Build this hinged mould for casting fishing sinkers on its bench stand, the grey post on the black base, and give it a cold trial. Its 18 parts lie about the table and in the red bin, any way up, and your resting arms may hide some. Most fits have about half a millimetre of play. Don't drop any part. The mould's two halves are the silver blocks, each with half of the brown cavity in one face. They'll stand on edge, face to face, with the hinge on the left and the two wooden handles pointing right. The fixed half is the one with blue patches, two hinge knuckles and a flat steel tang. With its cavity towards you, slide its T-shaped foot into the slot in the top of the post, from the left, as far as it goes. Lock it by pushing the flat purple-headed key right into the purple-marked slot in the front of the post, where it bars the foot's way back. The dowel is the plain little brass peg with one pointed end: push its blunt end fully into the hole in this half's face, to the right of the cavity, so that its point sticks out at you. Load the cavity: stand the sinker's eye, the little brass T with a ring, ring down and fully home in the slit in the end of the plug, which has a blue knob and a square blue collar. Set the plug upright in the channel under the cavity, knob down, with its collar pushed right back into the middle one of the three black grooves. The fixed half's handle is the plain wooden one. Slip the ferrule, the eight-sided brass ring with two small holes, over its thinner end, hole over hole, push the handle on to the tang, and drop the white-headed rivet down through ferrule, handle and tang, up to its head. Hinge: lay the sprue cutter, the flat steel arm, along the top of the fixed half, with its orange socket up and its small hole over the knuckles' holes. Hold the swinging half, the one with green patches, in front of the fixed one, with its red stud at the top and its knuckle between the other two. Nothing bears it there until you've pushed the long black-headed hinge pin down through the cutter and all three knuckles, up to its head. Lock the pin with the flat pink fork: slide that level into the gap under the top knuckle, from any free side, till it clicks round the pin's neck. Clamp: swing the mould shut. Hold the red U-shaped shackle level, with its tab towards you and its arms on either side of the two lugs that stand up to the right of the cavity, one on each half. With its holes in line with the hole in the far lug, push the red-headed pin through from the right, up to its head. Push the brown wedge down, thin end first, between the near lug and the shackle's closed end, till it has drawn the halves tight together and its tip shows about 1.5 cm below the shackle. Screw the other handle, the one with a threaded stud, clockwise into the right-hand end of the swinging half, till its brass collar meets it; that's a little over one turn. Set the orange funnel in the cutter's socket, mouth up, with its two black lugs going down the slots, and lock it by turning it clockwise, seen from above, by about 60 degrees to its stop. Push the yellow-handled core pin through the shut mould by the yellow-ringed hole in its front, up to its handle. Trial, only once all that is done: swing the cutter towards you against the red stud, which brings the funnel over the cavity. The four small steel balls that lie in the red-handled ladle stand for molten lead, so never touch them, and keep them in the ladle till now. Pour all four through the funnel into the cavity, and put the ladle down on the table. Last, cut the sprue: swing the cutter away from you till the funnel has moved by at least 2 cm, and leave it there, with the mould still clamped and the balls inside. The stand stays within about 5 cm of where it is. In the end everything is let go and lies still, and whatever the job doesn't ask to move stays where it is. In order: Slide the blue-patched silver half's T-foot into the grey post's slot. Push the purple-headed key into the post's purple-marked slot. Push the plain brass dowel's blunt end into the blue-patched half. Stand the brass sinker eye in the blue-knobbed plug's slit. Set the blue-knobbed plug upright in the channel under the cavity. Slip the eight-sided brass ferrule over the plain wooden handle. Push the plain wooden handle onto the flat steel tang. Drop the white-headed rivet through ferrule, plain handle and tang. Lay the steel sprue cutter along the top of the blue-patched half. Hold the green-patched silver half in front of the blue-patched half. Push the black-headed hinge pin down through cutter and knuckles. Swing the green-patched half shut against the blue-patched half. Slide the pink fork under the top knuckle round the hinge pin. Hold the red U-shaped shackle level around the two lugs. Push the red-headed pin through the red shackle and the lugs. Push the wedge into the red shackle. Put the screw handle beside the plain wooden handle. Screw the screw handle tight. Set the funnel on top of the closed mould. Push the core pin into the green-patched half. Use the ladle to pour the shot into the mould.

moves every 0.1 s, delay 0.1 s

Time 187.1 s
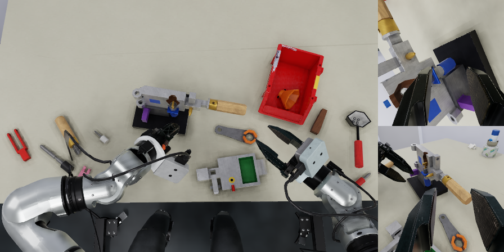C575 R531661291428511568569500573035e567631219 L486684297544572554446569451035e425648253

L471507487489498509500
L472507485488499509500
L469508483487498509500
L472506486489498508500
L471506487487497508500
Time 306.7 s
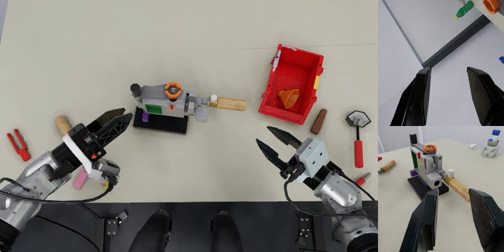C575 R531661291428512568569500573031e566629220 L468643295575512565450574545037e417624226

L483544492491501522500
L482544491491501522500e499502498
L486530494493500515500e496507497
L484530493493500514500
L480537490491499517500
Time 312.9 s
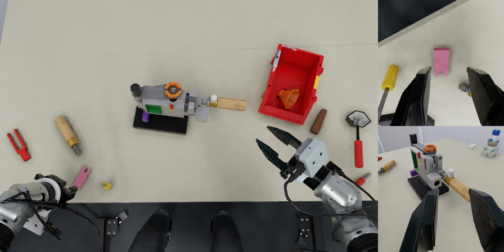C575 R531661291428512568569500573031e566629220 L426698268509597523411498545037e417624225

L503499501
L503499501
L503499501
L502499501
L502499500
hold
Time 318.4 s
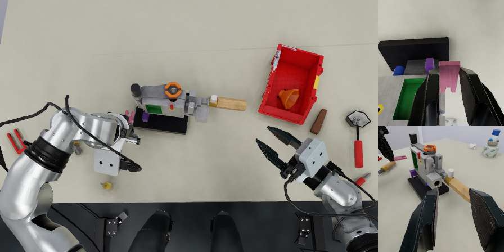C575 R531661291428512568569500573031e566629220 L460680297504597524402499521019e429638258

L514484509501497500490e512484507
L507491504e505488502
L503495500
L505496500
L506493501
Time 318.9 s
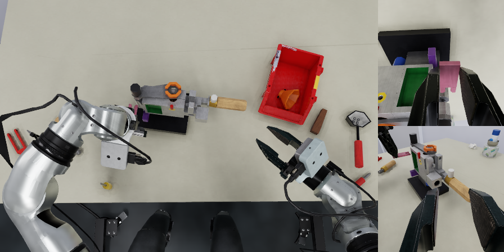C575 R531661291428512568569500573031e566629220 L463677299500597524402496517019e432634260

L506493501502500497490
L505494501
L503496501
L502497501
hold
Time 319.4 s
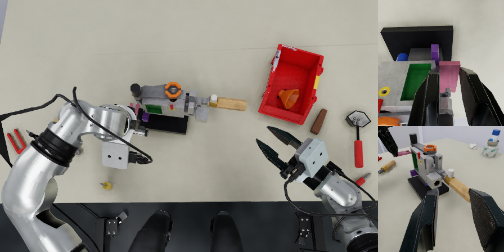C575 R531661291428512568569500573031e566629220 L464676300502597525401498517019e432634260

hold
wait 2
L501501501501501500490
L503502502502502500490
L502502503
L500503503
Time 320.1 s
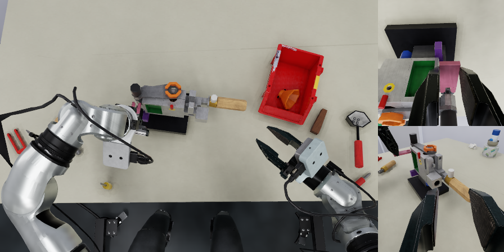C575 R531661291428512568569500573031e566629220 L465675300504596527402499518019e432634260

L499502504
L499502505
L498502505
L498501505
L498501505e503495501
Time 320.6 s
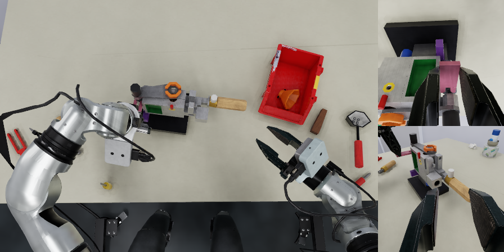C575 R531661291428512568569500573031e566629220 L466676301504596526402499519019e433634261

L499500505e504495502
L498501503
L498501502
L498501501
L498501501
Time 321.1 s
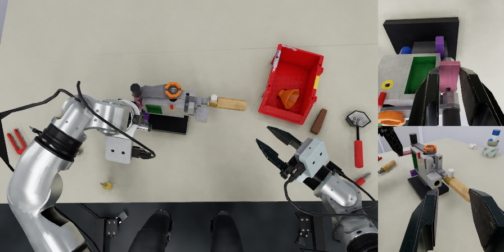C575 R531661291428512568569500573031e566629220 L466676303505596527402499519019e435633261

L498501501
L498501501
hold
hold
hold
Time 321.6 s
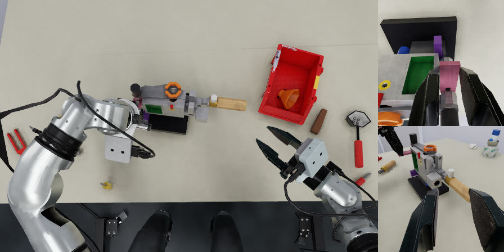C575 R531661291428512568569500573031e566629220 L465676303504596527402498519019e435633261

hold
L500500501
L499500502
L499500503
L500499504
L500499504
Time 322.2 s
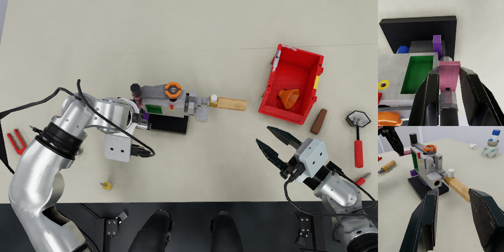C575 R531661291428512568569500573031e566629220 L465676304503596527402498519019e435633262

L501500504
L500500505
L501500505
L500500504
L500500504
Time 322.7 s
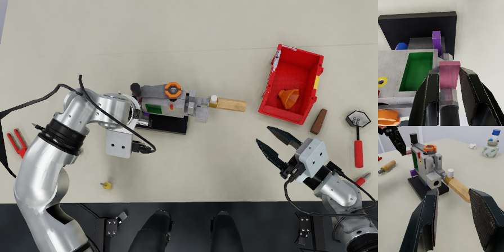C575 R531661291428512568569500573031e566629220 L466676306503596527402498519019e437633263

L500500504
L501500505
L500500502
hold
hold
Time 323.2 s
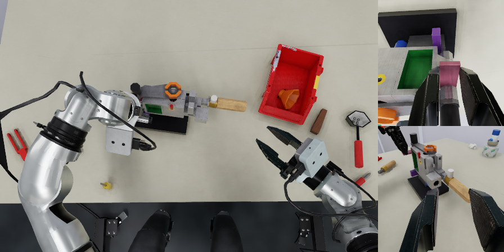C575 R531661291428512568569500573031e566629220 L466676307503596527402498520019e439633263

hold
L500500500500499499514
L500500500500499499513
L500500500500499499509
hold
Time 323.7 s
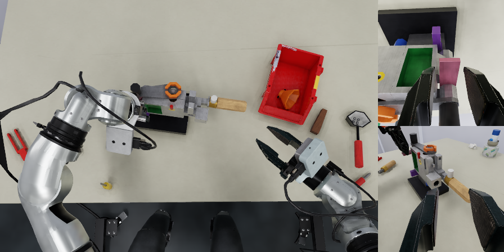C575 R531661291428512568569500573031e566629220 L466676307503596527402498518030e438633263

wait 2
R508506500499507501500 L500493497
R517512501497515503500 L501485496
R525516499496520503500 L488483490500496498500
R527516498496522503500 L476486485499492495500
R525514497496520503500 L465496483500488495500
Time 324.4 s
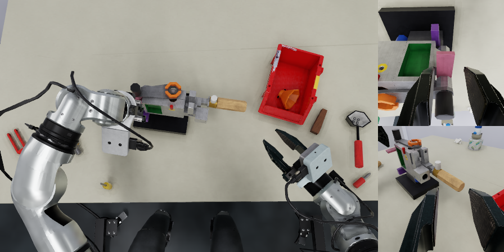C575 R535665291437513577578503563031e566629219 L465672306504596527401500517031e437631262

R521513496496517502500 L467505485501489496500
R519512496496515502500 L466510486502488497500
R513508497497510501500 L478505493503493498500
R513509496497510501500 L478505493503492500500
R516512495496512501500 L474508492503490501500
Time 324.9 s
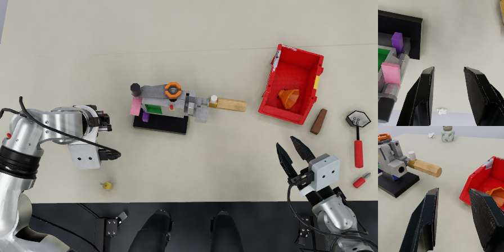C575 R544670289458515590591508541031e566628217 L448673300504595530400505497031e423632250

R518514493495514501500 L464510490504486501500
R519517492494516501500 L466513491504486501500
R519520492493517502500 L466515492505486501500
R514518493494513502500 L474513494504489502500
R512522493492514502500 L474514495504489502500
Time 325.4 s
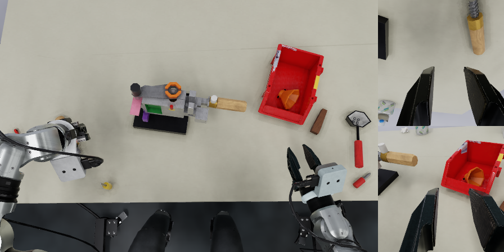C575 R552676286478521595597512519031e566629216 L433678296497594534403505477031e417633241

R513526493491516503500 L473518496504488501500
R508522494492512503500 L476515496503490501500
R509523495493513503500 L476516496503491501500
R513525495492516503500 L473520495503491501500
R509522495493513502500 L476517494502492502500
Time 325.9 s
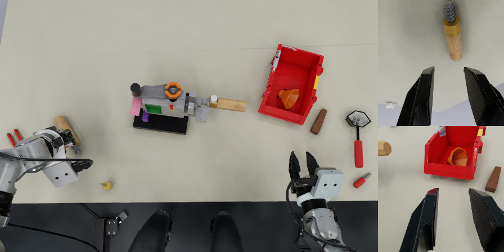C575 R556684285496530595599517499031e567632219 L423685294492592537407507463031e415633235

R514518496494514501500 L475516494502492502500
R517519497494516501500 L471518492503491502500
R514517498494513501500 L473517491502492502500
R520513497495515499500 L470514490503492504500
R525511497495517498500 L467514488503492505500
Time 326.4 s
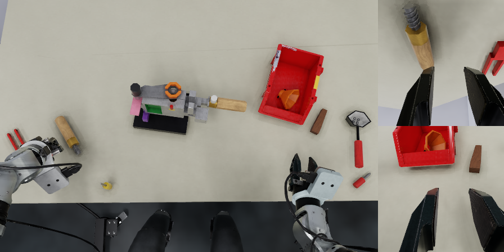C575 R561691284515537592596518477031e568636222 L413693291487591539412507453031e414633232

R520509498496514499500 L469512488502493505500
R523506495497514498500 L468509486502494507500
R527505492496516497500 L464508483502495508500
R523505493497514498500 L466507483502495508500
R526507488495515498500 L480505490501498505500
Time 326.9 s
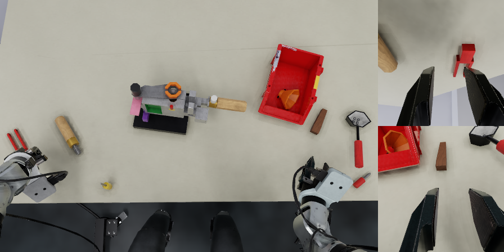C575 R571694282537542583588513455031e568637223 L400697286477588541416504445031e414633229

R531507483495517498500 L489502495500498503500
R535507478494520497500 L493501496
R533507476494518497500 L494501495
R527507478494515498500 L495501495
R522507479494512498500 L495502495
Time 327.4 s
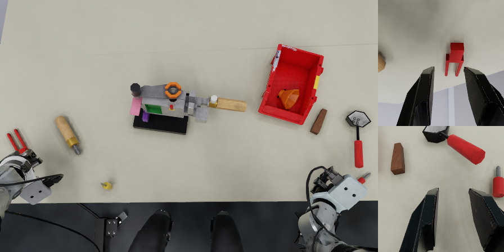C575 R583697275556546569575507434031e568637223 L398698286475587543417503445031e414632228

R517504484496510499500 L496502496
R512501489497507499500 L497501498
R509498495499505499500 L497500499
R507495499501504499500 L498500499
R508497497500504499500
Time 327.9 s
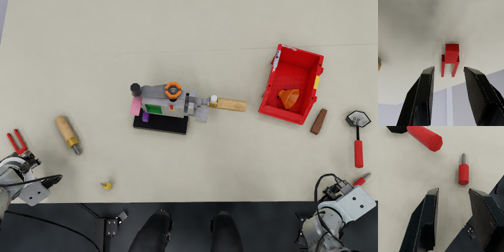C575 R588700267565550558566502424031e568638220 L397698285473587542417502444031e414632228

R507499496499504500500
R507499497499503500500
R504498500500502500500
R502496504
R501497503
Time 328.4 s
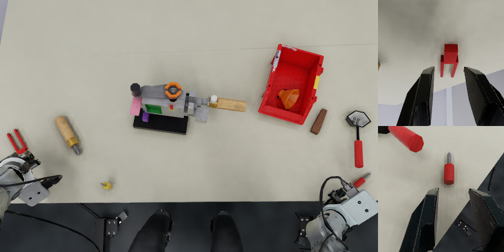C575 R591700265568551553561500421031e568639217 L396698285473587542417501444031e414632228

hold
R501501498
R501501499
R501502498
R501502498
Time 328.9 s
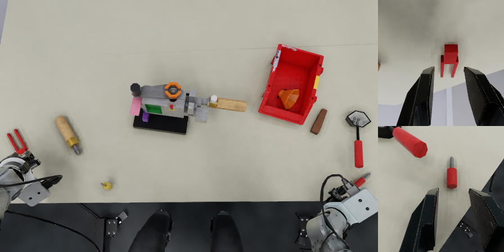C575 R591699265568550553561501421031e568639217 L397698285473587542417501444031e414633228

hold
hold
L497507502
L494512504501500500500
L493515505
L494513504
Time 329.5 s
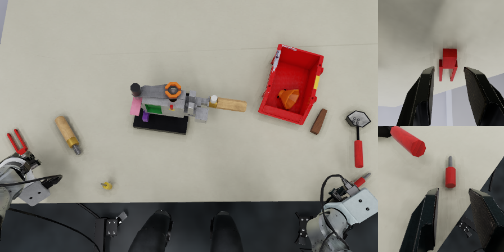C575 R591699265568550553561500421031e568639217 L395701285473587541417501444031e414634229

L495510504501501499500
L496508504
L497507504
L498508503
L498508504
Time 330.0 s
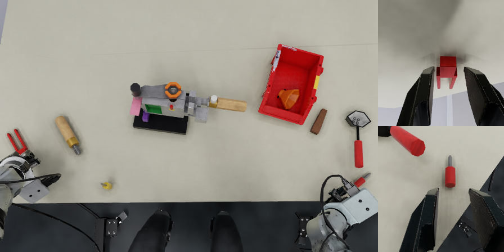C575 R591700265568550553561500421031e568639217 L394705287474587543417503444031e414637231

L498507504
L498504503
L499502501
L501502500
L501502500
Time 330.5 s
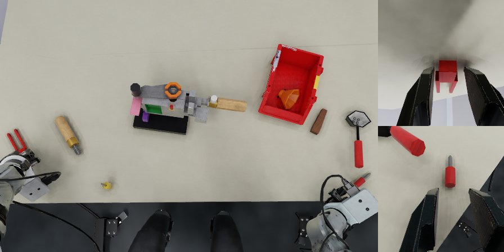C575 R591700265568550553561500421031e568639217 L393706288474587543417502444031e414638233

L501502500
L502502500
L502502500
L502502500
L502502500
L502501499
L502500499500500500475
L502498499500500500475
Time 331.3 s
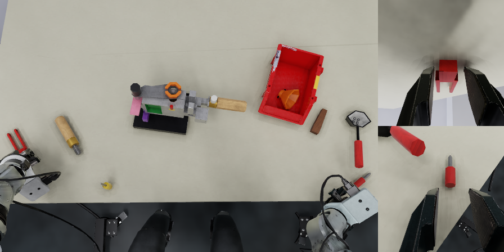C575 R591700265568550553561500421031e568639217 L392706288473586543417502444025e414638233

L502498500500500500487
L500498500500500500491
L499498500500500500491
L500498500500500499491
hold
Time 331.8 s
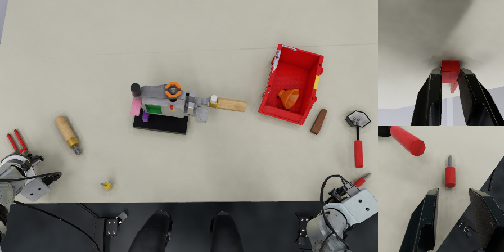C575 R591700265568550553561500421031e568639217 L393706288474586543417502444016e414638233

hold
L499498501
hold
hold
hold
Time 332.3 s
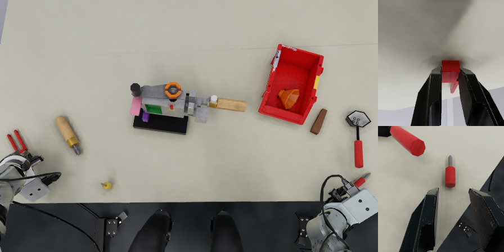C575 R591700265568550553561500421031e568640217 L393706287474587542417502445016e414638233

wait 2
R503506504500501500500
R506511506
R508512508501502499500
R509508507
R506506507
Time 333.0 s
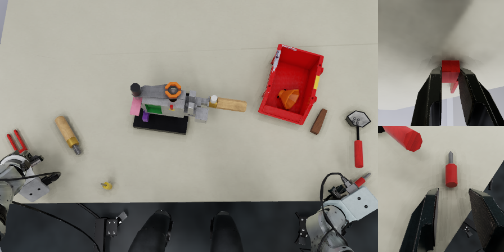C575 R593703266569551552560500420031e569643217 L393706288474587542417502445016e414638233

R506503506
R506503506e500510495
R506502506e500511494
R506499510
R505498510
